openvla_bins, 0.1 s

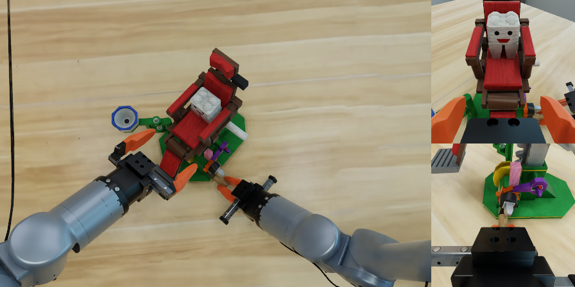R 18 80 743, -58 -28 76, 65 -73 23, 14. L -73 12 621, 58 -48 66, 75 62 -21, 85. Camera 756, 0 -30 -95

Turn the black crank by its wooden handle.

128 128 128 128 128 128 80 128 128 128 128 128 128 242
